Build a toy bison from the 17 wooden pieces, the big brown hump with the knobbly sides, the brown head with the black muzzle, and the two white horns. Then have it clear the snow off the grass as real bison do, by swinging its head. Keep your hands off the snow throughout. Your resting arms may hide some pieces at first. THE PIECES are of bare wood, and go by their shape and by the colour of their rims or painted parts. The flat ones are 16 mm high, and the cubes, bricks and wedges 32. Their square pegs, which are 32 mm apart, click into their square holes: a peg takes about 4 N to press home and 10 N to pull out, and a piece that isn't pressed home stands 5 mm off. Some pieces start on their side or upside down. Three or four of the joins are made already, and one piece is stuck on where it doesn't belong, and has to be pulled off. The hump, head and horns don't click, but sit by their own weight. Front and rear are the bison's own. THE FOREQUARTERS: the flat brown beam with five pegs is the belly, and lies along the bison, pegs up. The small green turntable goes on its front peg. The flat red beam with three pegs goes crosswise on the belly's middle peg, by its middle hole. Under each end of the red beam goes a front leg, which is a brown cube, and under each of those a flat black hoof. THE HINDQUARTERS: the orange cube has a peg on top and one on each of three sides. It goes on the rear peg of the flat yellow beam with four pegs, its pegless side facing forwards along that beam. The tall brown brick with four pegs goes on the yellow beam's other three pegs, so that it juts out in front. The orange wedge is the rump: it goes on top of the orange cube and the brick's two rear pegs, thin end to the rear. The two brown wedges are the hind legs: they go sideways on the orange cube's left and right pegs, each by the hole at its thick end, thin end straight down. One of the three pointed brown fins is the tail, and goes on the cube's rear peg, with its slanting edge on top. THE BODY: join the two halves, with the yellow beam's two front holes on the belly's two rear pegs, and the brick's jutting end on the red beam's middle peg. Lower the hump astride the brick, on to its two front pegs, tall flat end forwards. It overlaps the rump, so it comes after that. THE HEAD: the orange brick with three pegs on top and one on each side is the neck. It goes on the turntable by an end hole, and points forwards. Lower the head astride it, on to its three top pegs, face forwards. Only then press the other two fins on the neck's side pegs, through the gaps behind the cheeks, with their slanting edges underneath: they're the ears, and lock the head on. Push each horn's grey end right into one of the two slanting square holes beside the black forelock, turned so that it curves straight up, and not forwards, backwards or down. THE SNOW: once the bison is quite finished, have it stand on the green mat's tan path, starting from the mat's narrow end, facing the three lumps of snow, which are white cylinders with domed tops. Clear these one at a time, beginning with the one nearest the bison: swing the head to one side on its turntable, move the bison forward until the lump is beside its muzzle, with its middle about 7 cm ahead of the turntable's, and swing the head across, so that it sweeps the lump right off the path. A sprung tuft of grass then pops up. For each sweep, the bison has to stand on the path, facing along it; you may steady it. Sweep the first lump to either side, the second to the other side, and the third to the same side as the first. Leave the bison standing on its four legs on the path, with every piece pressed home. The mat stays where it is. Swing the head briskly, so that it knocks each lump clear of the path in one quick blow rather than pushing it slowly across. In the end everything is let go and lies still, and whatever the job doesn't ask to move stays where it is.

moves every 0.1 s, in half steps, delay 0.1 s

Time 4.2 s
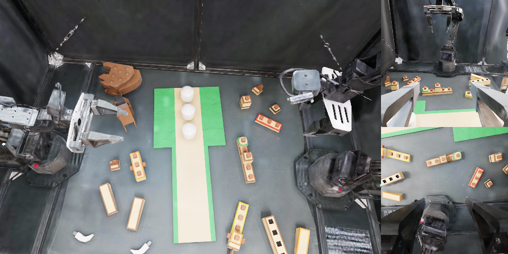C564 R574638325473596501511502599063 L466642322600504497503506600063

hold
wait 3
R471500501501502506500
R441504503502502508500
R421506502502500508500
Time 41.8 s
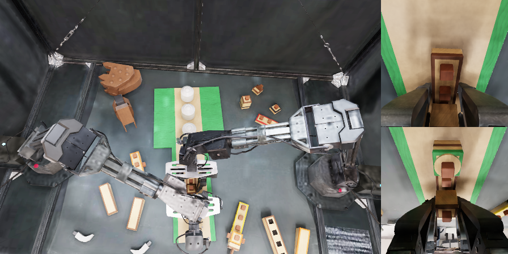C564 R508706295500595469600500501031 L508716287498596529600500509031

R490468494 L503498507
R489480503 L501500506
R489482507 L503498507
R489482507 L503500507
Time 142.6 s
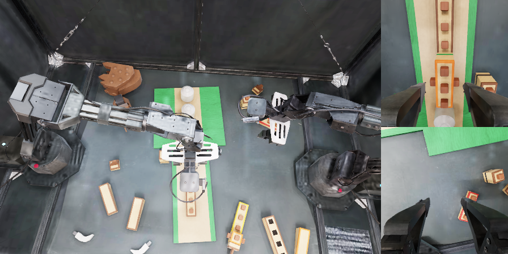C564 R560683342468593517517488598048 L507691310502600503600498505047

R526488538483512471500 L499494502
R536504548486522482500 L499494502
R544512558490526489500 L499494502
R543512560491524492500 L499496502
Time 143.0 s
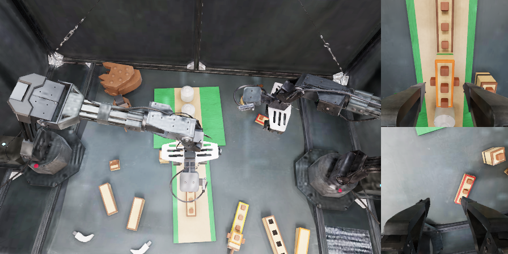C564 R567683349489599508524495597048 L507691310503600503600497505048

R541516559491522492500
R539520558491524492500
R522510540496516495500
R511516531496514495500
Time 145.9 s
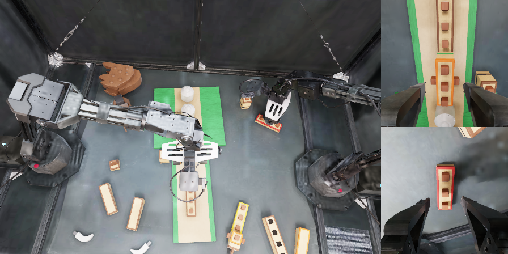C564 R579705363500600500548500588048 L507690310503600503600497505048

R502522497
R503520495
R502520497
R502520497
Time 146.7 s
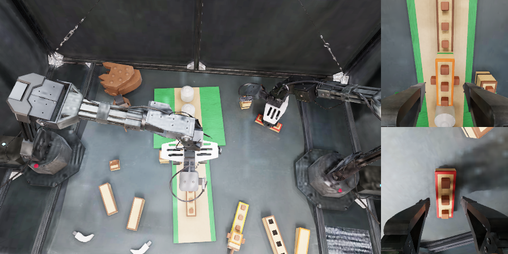C564 R579710363500600500548500588048 L507690310503600503600497505048

R503504495
R503504495
R502502497
R502502497
R502502497
R502502497
R502502497
R502502497
R502502497
R502502497
R502502497
R503502495
R502502497
R502502497
R502502497
R502502497
R502502497500500500460 L477482502
R503502495500500500460 L455462505501500498500
R502502497500500500466 L440446505499500494500
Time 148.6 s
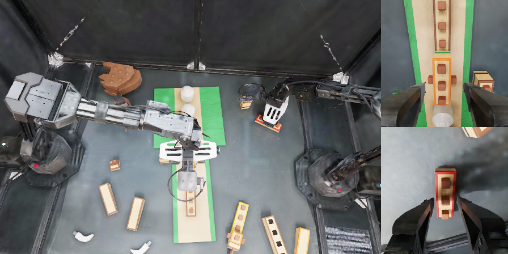C564 R579710363500600500548500588034 L506690310503600503600497505048

R502502497500500500486 L456460503
R502468497500500500488 L443452504500500493500
R503436495498500499488 L422438503499500490500
R480400487502490501488 L406422503500500486500
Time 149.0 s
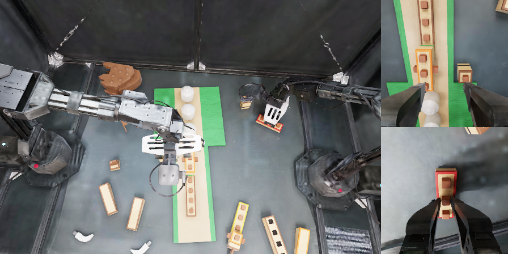C564 R579709362501600498549501587013 L494679312506600503600494505048

R457382478503482502490 L402420502499500483500
R445402468503480502490 L415434496498500485500
R446428466503484502490 L427446492498500485500
R449446468503486502490 L434458489497500486500
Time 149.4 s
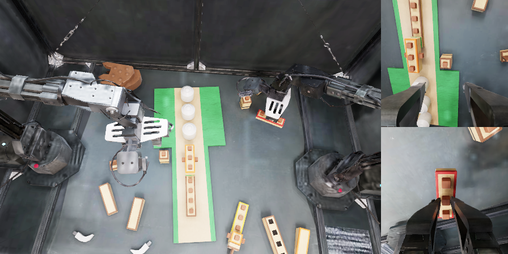C564 R574693357502600498542501591013 L478664313518598502598482506048

R462460481503490502490 L457474490498500492500
R465468481502492504490 L461476487496496491500
R462468478502492504490 L453472485494492487500
R456466472502490504490 L443462481492490483500
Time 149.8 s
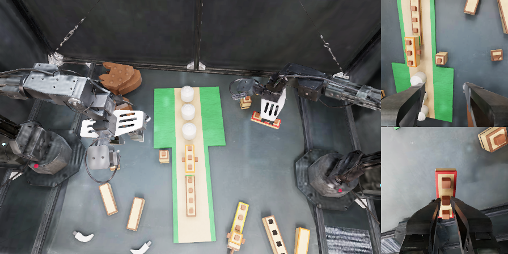C564 R568688353502600498538501593013 L468657313526596501596474508048

R463472479502492504490 L462476486494494487500
R463476479502494504490 L464478482491494487500
R458476476503494502490 L458474476488492485500
R451474469503490502490 L450464471486492482500
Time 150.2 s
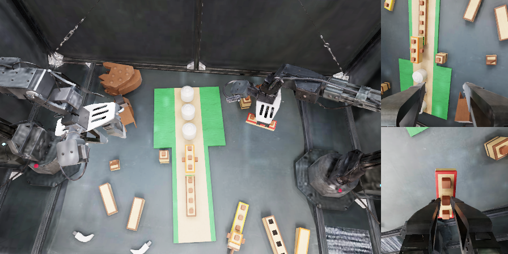C564 R562684349502600498535501594013 L459649311538593498592463515048

R443472462502488501490 L451466462483494482500
R438470459501488503490 L454470453480494483500
R453478470501492503490 L472484461485496490500
R450480467501492503490 L488498448486496500500
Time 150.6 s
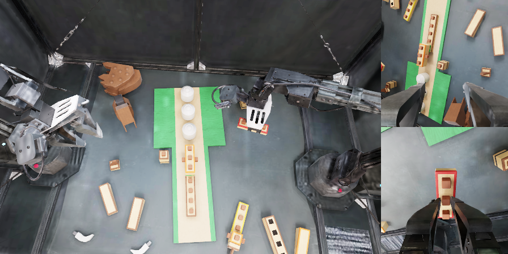C564 R554681343502600499530501595013 L449640306551586490585453525048

R440478460502492504490 L499510433482494510500
R429476448502488504490 L515524422485494517500
R426476444501486503490 L533536421490492524500
R427478447502488501490 L549544429496490526500
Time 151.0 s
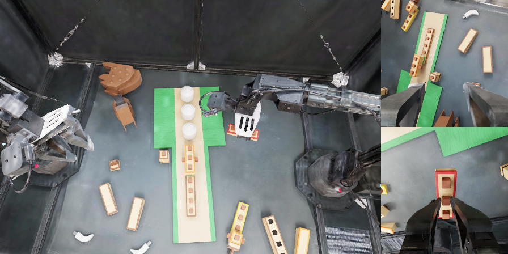C564 R544678336502600499527501596013 L448641297548586483585459534048

R429480448501488503490 L556546433499490525500
R428484446502488504490 L560548438502496523500
R428486446502488504490 L560548441506500520500
R427488443502488504490 L561550444509502520500
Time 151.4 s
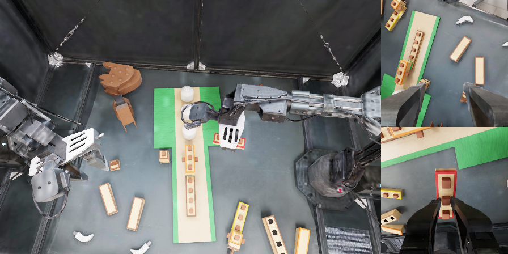C564 R533677327503600499521500598013 L455648288537592485588471538048

R429490444501488503490 L563552445509502520500
R429492444501486503490 L563554448508502517500
R429496444500486504490 L562556449508502517500
R432502443501486506490 L562556449508502514500
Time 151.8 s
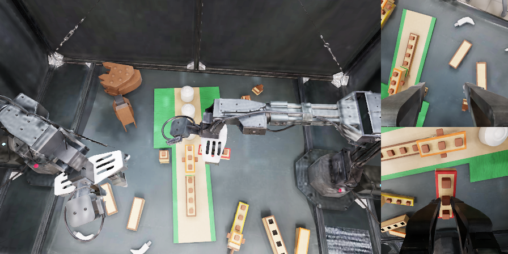C564 R521678318503600499515500599013 L465657281527596490591479536048

R433504442501486506490 L562554449506502513500
R436514444501486506490 L563556452507500511500
R439522443501484506490 L562556454507500511500
R450534452501482506490 L524532473497486508500
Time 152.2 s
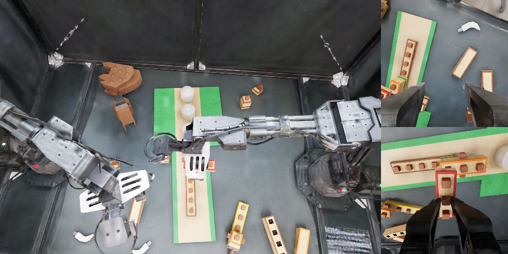C564 R510682309503600500507500600013 L475665275519598494592484536048

R460546458501482506490 L485508490489472503500
R477550462500486507490 L457492504486464500500
R488550459500492507490 L446482511485464498500
R497532470500494504490 L440480512485464498500
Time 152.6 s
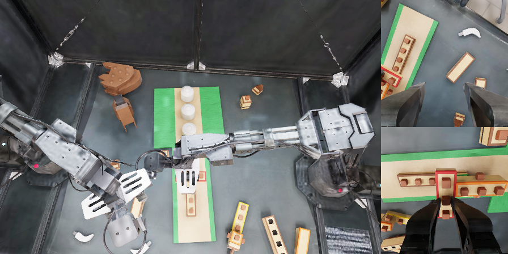C564 R505692303502600500501500600013 L472666275519598492584488553048

R500510481 L439484511485466498500
R502496489 L459492505491478499500
R500492493 L466496502491480499500
R501492494 L467498503492480502500
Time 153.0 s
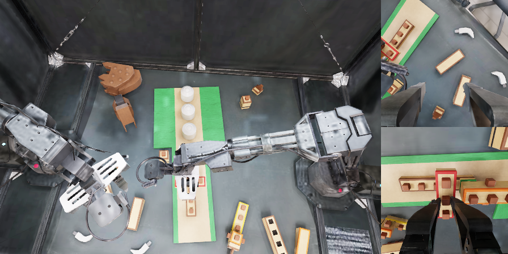C564 R504696301502600500499500600013 L463662279523596488572492569048

R501492494 L467496503493480500500
R500490493 L477500500494486501500
R500490493 L480502497494488501500
R500490493 L485504498496488502500
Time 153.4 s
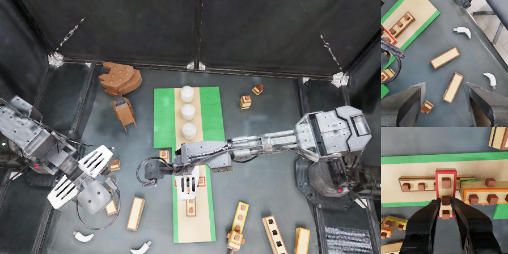C564 R505696301502600500499500600013 L458659281525596485564495577048

R500490493 L487504499497490501500
R500490493 L488506497497492501500
R500490493 L489504498497490501500
R500490493 L489506498499490502500
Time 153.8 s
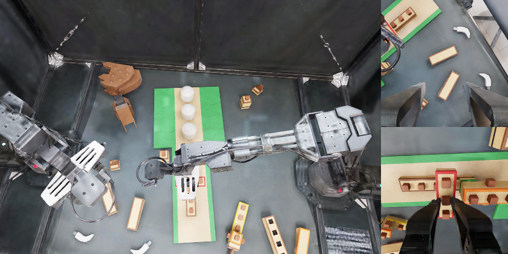C564 R505696301502600500499500600013 L455658282527595484557498582048

R500490493 L492506495499492502500
R500490493 L497510493
R499492497 L501510494
R501492498 L503512492
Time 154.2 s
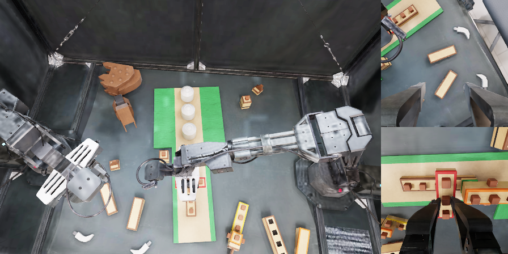C564 R505696300502600500499500600013 L452657283528594483552499585048

R501492498 L504512493
R500492500 L503512492
R500490500 L503512492
R498490499 L505510492
R498490499 L505510492
R498490499 L505510492
R498490499 L505510492
R498490499 L505510492
R498490499 L504512493
R498492499 L504506493
R498492499 L502504497
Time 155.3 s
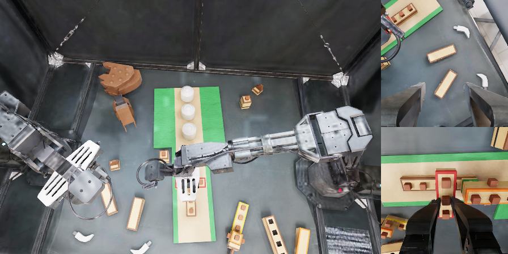C564 R505696300501600500498500600013 L452659282528595484553499585048

R499496502 L502502497
L503502499
L504502498
L504502498
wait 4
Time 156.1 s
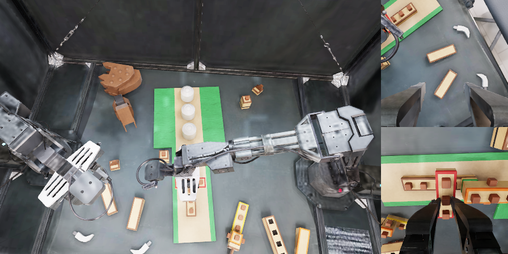C564 R505696300501600500498500600013 L453659282527595484553499585048

hold
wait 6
R503506495
R501512494
R504518490
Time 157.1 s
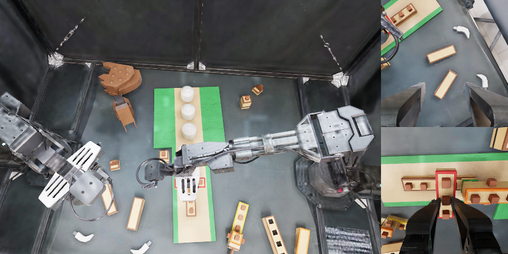C564 R504695300501600500498500600013 L453659282527595484553499585048

R505520489
R504522486
R507524485
R507522488
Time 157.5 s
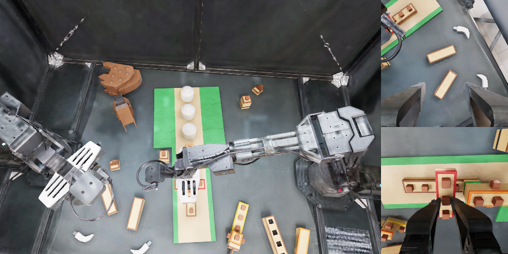C564 R504697299499600499498501600013 L453659282527595484553499585048

R507520493
R506516494
R506516494
R506516494
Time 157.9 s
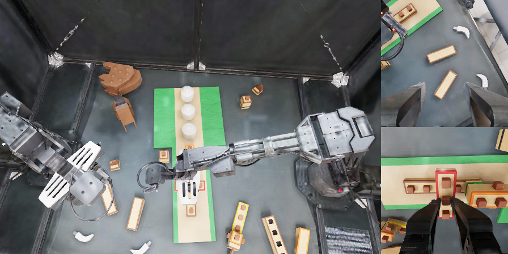C564 R504698298499600499498501600013 L453659282527595484553499585048

R506514494
R505514496
R506514494
R506514494
R506514494
R506514494
R506514494
R505514496
R503512499
R503510499
R502508501
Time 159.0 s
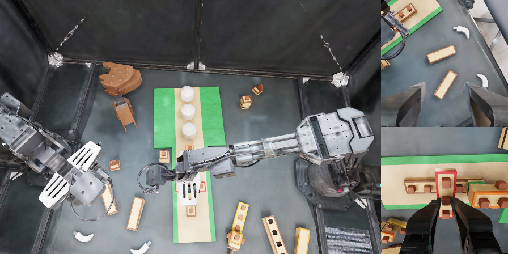C564 R505699297500600499498501600013 L453659282527595484553499585048

R502508501
R502508501
R502508501
R502506501
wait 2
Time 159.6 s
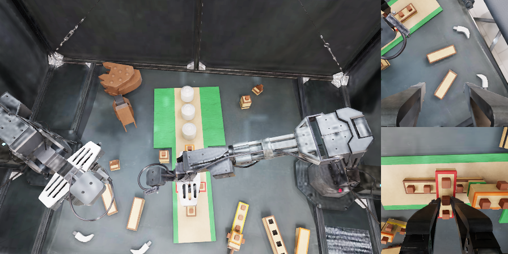C564 R505699297500600500498500600013 L453659282527595484553499585048

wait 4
R499506497
R499510497
R499510494
R500510493
R500506496
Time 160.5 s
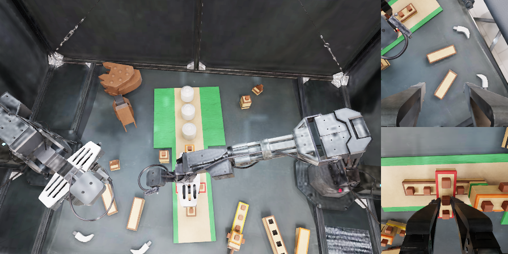C564 R505701297501600500498500600013 L453659282527595484553499585048

hold
R498506499
R498512499
R501512498
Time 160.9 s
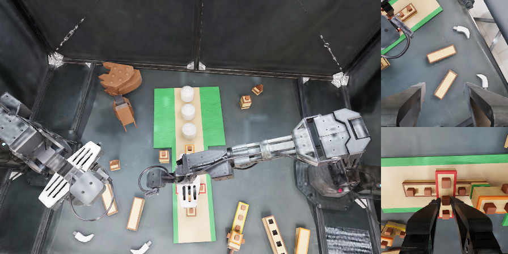C564 R505702297501600499498501600013 L453659282527595484553499585048

R500504500
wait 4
R502506501500498500490
R504516500499498497490
R507520500500500496490
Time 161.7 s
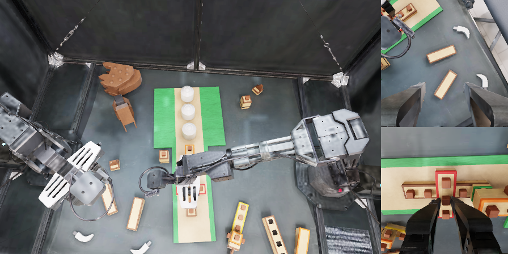C564 R505704296501600499498501600013 L453659282527595484553499585048

R509526501
R509524501
R508518503
R508516503
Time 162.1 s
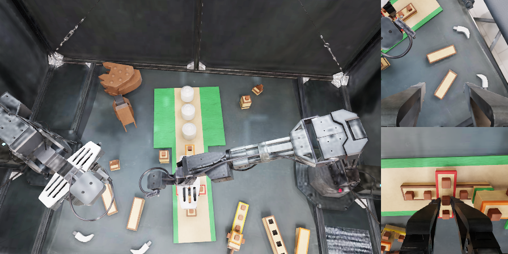C564 R505705296501600500498500600013 L453659282527595484553499585048

R508516503
R508516503
R503510502
R501504503501500498490
R502502501
R499500502500500500490
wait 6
R500500500500500500518
R500500500500500500518
R499468502500500500514
R499436502
R503410514499510506508
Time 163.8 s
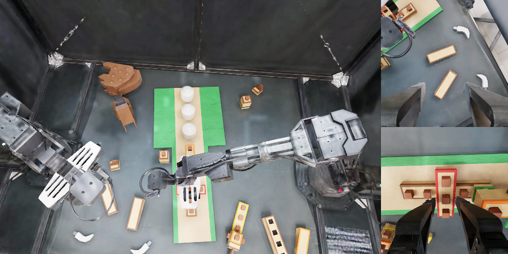C564 R506705296502600500498500600029 L453659282527595484553499585048

R508392529498520515508
R515406547499526516510
R527430562499528513506
R536454570500530507508
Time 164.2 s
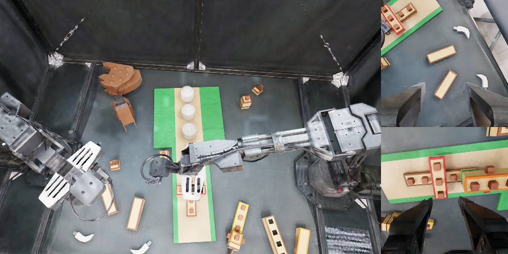C564 R509691301499600500508501600040 L453659282527595484553499585048

R540462572499530506505
R540468572499528506506
R542470573499528506500
R542474573500530504506
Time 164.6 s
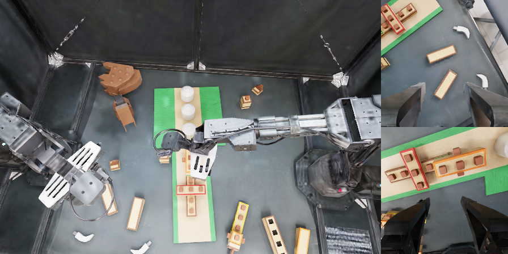C564 R515686312497600500523501597047 L453659282527595484553499585048

R543478571500530504505
R543480571500530504506
R541482570500530504500
R543484571500530504505
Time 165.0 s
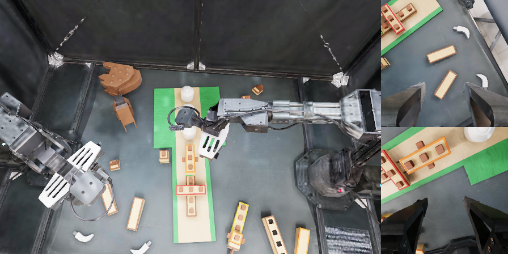C564 R523683326496600500542501591055 L453659282527595484553499585048

R543488571501532503500
R543488571501532503500
R544490570501532503500
R545492571501532503500
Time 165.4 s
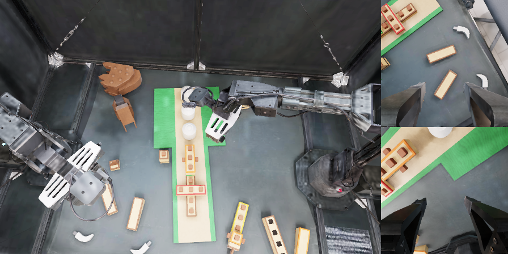C564 R531682338496600501558502581059 L453659282527595484553499585048

R544492572501532503500
R544496572501534503500
R544496572501534503500
R544500570501534503500
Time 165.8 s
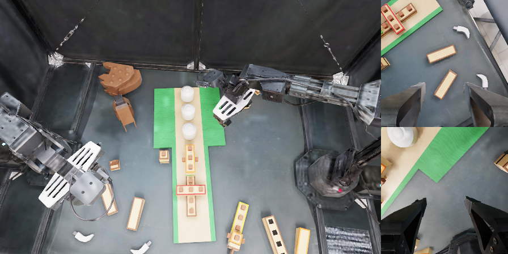C564 R538682350496600501573502569059 L453659282527595484553499585048

R544500570501534503500
R545502571501534503500
R545504571501534503500
R545508571499534502500
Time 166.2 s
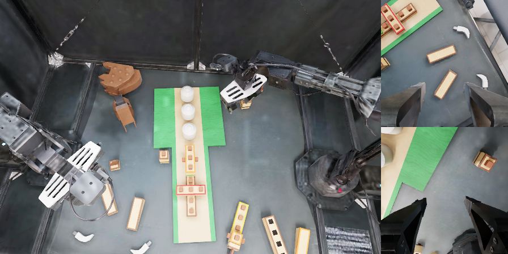C564 R546683362496600502585502553059 L453659282527595484553499585048

R544514570498534499500
R542522569497536498500
R538524568498534499500
R523512550500522500500
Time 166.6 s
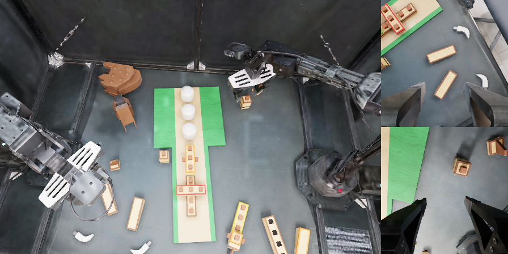C564 R554686373498600501594502534059 L453659282527595484553499585048

R517520541498520499500
R513526536497520498500
R514528535497522498500
R511516528498516499500
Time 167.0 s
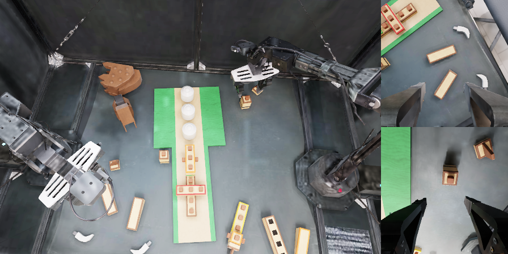C564 R558690378500600499598500522059 L453659282527595484553499585048

R503516518502508501500
R497516512
R497520508
R502522504
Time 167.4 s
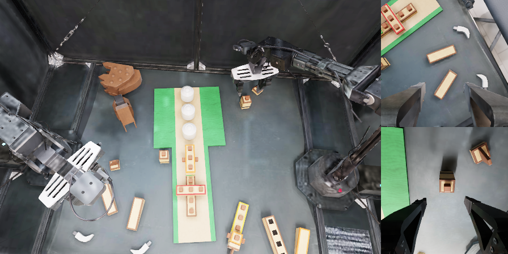C564 R559693381499600500599501517059 L453659282527595484553499585048

R503522502
R504522500
R503522499
R503520502498504499500
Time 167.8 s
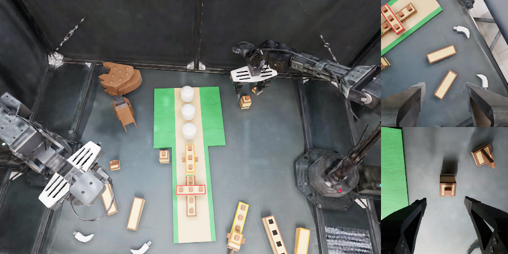C564 R558696381499600500599501517059 L453659282527595484553499585048

R504514500
R504508500
R503504502
R503504502
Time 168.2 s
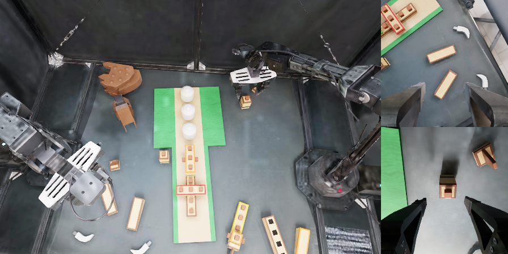C564 R558698381500600499599500516059 L453659282527595484553499585048

R503504502
R504506500
R503504502
R504504500
R504504500
R504504500
R504502500
R504502500
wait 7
R500518500
R501532503
R502540501
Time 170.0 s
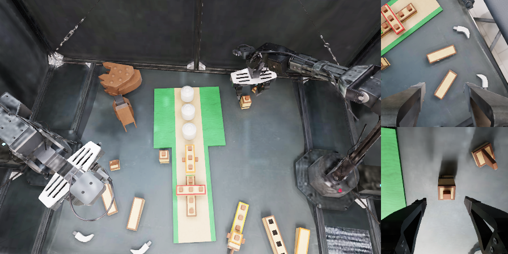C564 R559699381500600499599500516059 L453659282527595484553499585048

R502526501
R502522501
R501522498
R500522500
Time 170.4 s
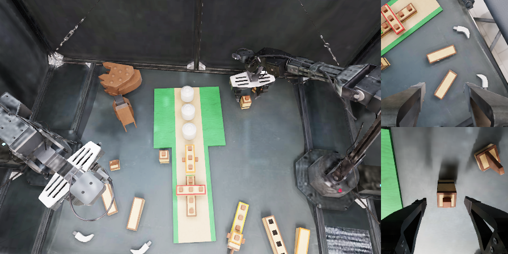C564 R559704381500600499599500515059 L453659282527595484553499585048

R500520500
R503520499
R503520499
R503520499
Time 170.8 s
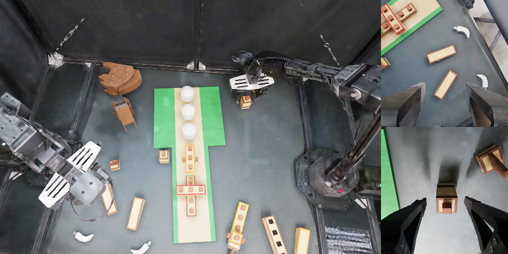C564 R559707381500600499599500515059 L453659282527595484553499585048

R500512500
R501506498
hold
hold
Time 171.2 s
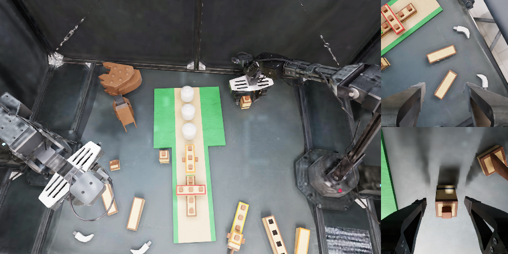C564 R559709381500600499599500515059 L453659282527595484553499585048

hold
R500502500500498500460 L481490512
R500502500500498500460 L465480523
R500472500500500500460 L455474531
R500442500500500500470 L452474531
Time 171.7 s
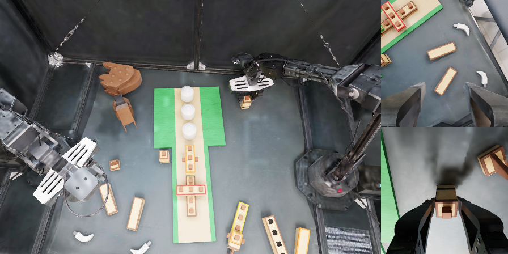C564 R560709381500600499599500515031 L450657284527595484553499585048

R497442501502498501470 L466484521
R484428499507490507470 L471488517
R475418491511484509490 L471488517
R467404484514478511490 L464486520
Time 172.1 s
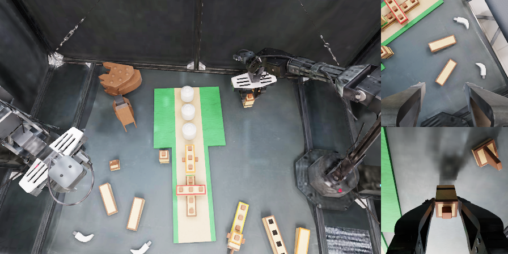C564 R561702380501600498599499517031 L444653288528595484552499585048

R470428488511482509490 L475492513
R462436478511478509490 L485500505
R456438468509474508490 L493504500
R456440465509474508490 L496504500
